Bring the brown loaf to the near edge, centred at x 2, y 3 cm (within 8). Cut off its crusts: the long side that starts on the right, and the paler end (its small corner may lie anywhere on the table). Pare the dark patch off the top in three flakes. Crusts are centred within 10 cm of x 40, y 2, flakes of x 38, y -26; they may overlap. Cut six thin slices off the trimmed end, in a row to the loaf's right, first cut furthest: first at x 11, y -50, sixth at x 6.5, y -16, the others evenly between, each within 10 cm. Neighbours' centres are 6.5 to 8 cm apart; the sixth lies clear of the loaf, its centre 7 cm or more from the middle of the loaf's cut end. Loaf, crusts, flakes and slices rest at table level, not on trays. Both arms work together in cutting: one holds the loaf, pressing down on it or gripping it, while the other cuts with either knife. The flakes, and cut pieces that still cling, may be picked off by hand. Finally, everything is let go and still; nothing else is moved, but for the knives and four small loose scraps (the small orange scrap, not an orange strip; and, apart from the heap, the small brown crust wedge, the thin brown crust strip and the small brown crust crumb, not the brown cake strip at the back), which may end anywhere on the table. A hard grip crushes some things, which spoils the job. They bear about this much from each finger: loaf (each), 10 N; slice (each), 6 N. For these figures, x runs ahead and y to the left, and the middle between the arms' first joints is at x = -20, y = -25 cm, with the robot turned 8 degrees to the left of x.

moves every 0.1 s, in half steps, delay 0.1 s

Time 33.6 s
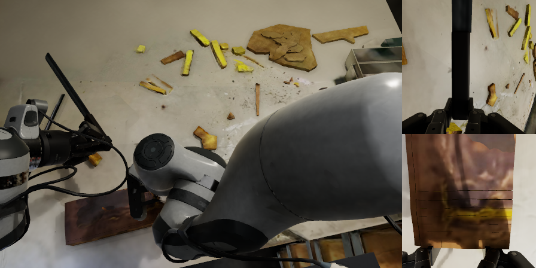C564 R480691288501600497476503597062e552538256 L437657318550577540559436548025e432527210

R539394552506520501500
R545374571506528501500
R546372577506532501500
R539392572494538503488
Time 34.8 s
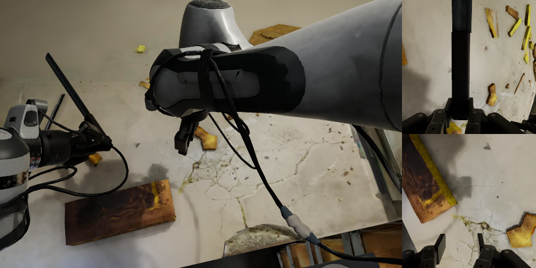C564 R488658317483593468532536588049e565534259 L437657318550577540559436548025e432527210

R492472592457554506500
R488470591455556506500 L521500497500504500490
R482472588455556504500 L541502495502506498490
R476478575455556504500 L576502490503512496490
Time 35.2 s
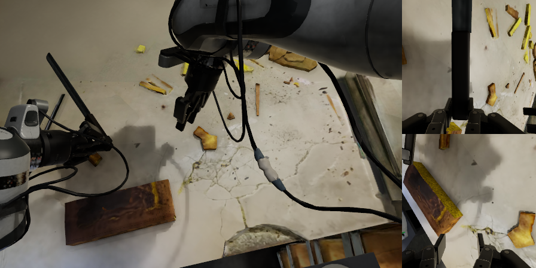C564 R486652330466582454549557566049e565540270 L438657318550576540559436548025e432527210

R469484564453554504500 L605504484505516495490
R456492542466540501500 L622508476505518493490
R448500529476526497500 L627510471505520493490
R430508507487516494500 L613512469503518494490
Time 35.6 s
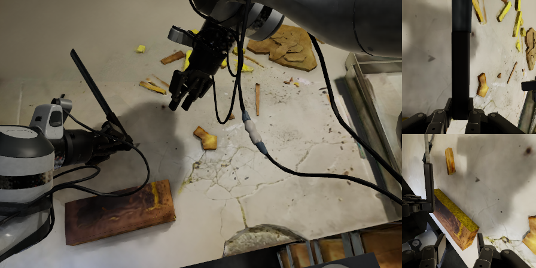C564 R481648339450570449557571541049e565546279 L453656318556573539560432542025e434527210

R415512490491510493500 L601510471503516496490
R423514486495508491500 L574510478502512498490
R437518489499506490500 L553508481502510498490
R464518499499508490500 L526508485
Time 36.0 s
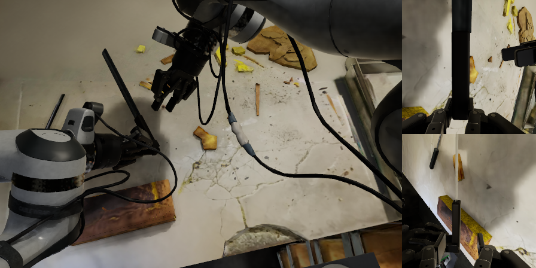C564 R469648336449567446558573537049e561549282 L470657315562571535561429535025e436527211

R485516508499508492500 L510508489
R498514512499508492500 L501506492
R502514514499508492500 L501506492
R502514512499508492500 L501506492
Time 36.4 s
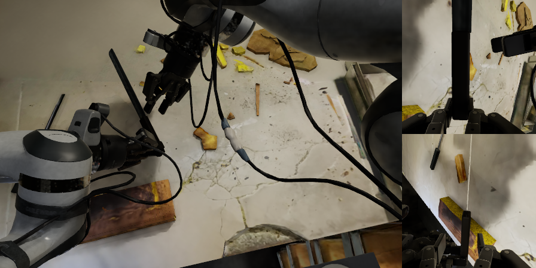C564 R467648336449568446558573537049e560550282 L471657315562570534561429535025e436527211

R505514511499508492500 L501504492
R505512509501506494500 L499504492
R503510506501504494500 L499504492
R504506503 L499502496
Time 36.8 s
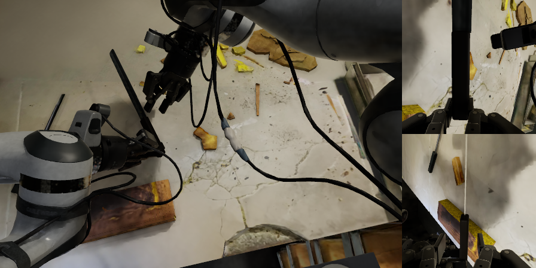C564 R467649337449568448561572534049e560550282 L471658314562570534562429534025e436527211

R502504500
R502502498
R502502498
R502502498
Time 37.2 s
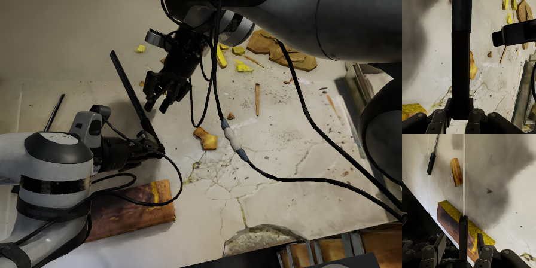C564 R466650337449568448562571533049e560550282 L471658314562571534562429534025e436527211

R504502499
R504502499
R504500501
hold
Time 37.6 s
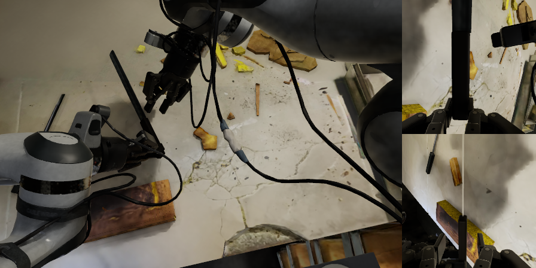C564 R467650337450569448562571534049e559550282 L471658314562571534562429534025e436527211

hold
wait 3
R491508491
R482518485
R474528480
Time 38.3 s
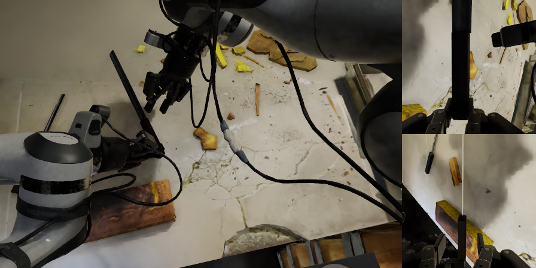C564 R466650337450570448562570535049e559551282 L471658314562571534562429534025e436527211

R471536478
R471540478
R473540478
R474534480
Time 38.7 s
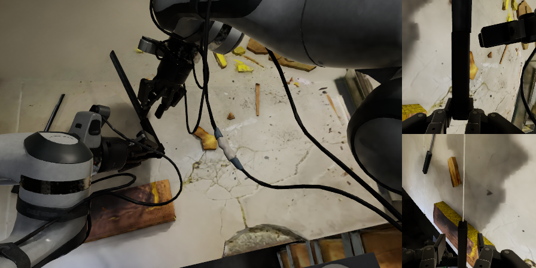C564 R462655335451571448563569536049e557552282 L471658314562571534562429534025e436527211

R476530483
R482520487
R487512490
R491504493497502506500
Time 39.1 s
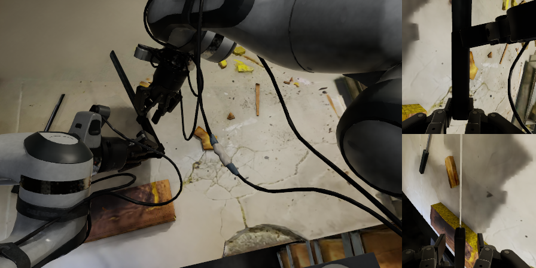C564 R460658333452571448563569536049e555553283 L471658314562571534562429534025e436527211

R493502495497502506500
R493502495497502506460
R495500495497502506460
R495500495497502506460
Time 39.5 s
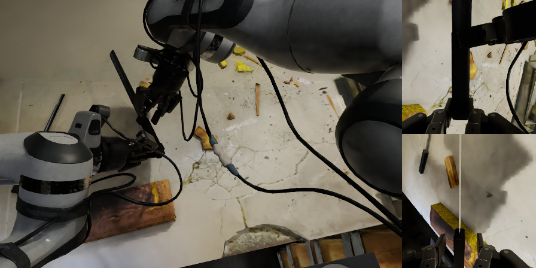C564 R460659333452571448563569536039e555553283 L471658314562571534562429534025e436527211

R495500495497504506470
R498500498497502504483
R498500498499502504483
R498500498500500502483
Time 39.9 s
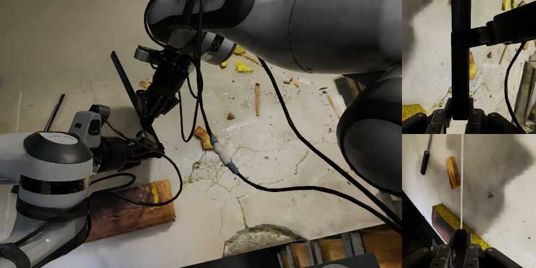C564 R459659333450570448563570534017e556553283 L471658314562571534562429534025e436527211

hold
hold
hold
L500498498500500500527
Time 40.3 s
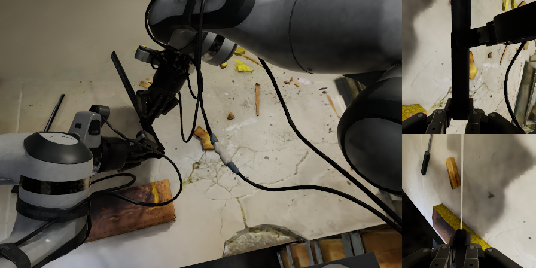C564 R459659333450569448563570534017e556553283 L471658314562571534562429534025e436527211

L498496498500500500527
L500496498500500500527
L498498498500500500519
R500496502 L487490488498500500506
